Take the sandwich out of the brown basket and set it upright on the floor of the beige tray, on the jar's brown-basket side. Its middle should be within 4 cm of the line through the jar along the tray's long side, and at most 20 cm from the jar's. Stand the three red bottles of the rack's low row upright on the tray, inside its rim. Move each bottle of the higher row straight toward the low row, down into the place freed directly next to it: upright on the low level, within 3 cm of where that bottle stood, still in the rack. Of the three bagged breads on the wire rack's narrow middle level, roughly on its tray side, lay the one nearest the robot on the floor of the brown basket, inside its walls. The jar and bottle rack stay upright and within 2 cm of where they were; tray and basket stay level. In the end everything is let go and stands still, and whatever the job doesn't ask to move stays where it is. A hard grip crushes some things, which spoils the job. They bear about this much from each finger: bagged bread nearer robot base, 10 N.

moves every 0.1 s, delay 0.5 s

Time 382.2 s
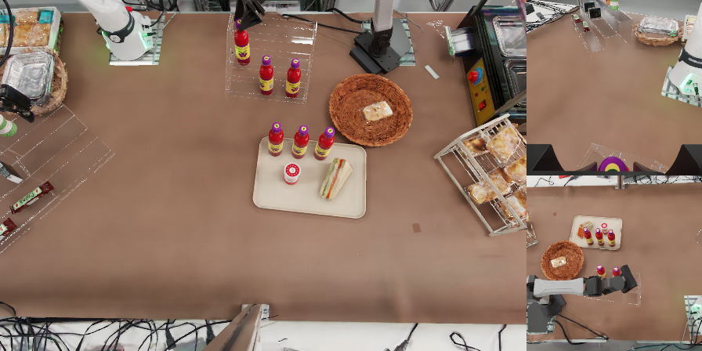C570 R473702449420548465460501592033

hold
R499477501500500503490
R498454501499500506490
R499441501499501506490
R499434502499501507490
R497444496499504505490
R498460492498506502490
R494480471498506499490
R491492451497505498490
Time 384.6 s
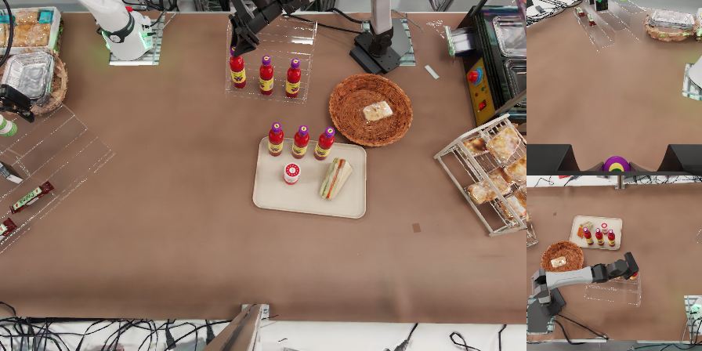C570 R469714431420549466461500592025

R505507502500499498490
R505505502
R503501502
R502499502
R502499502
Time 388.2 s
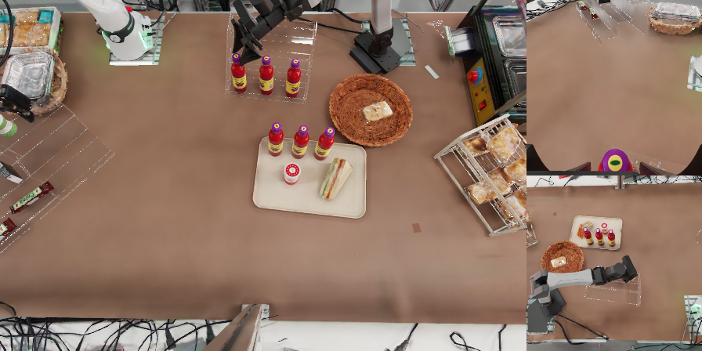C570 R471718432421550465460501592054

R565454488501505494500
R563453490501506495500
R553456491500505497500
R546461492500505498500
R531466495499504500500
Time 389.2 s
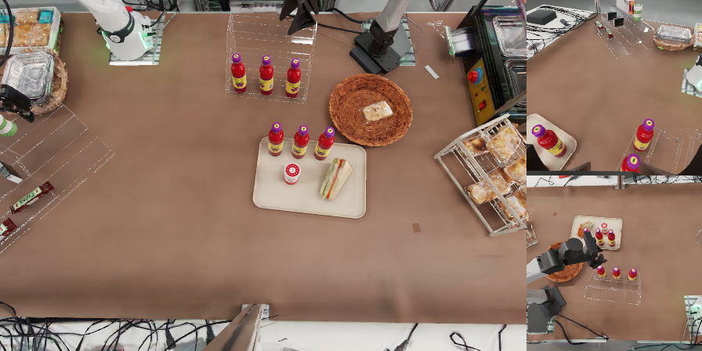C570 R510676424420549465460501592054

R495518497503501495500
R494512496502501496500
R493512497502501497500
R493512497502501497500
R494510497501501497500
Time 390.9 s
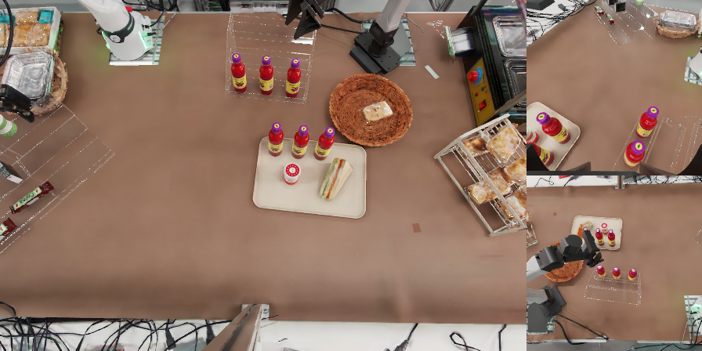C570 R513680423424556467461500592054

hold
hold
hold
hold
hold
hold
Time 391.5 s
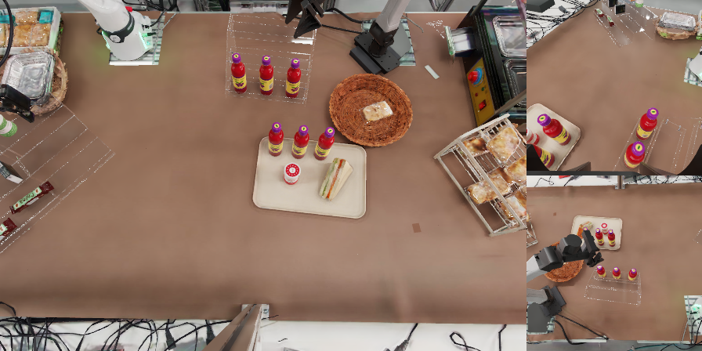C570 R513679422423555467461501592054

hold
hold
hold
hold
hold
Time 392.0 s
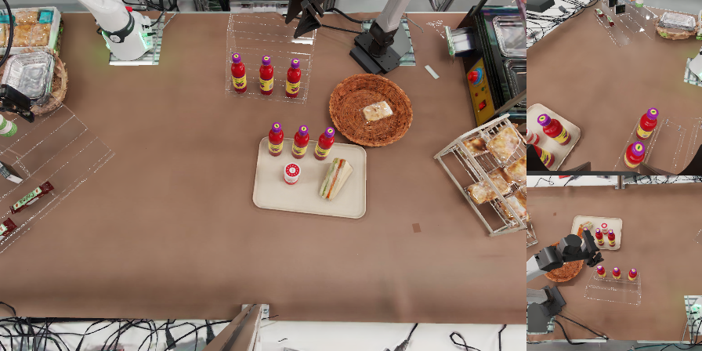C570 R513679422423555467461501592054

hold
hold
hold
hold
hold
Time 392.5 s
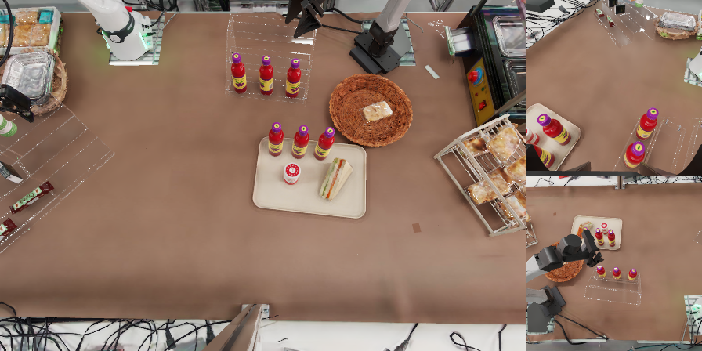C570 R513679422423555467461501592054

done
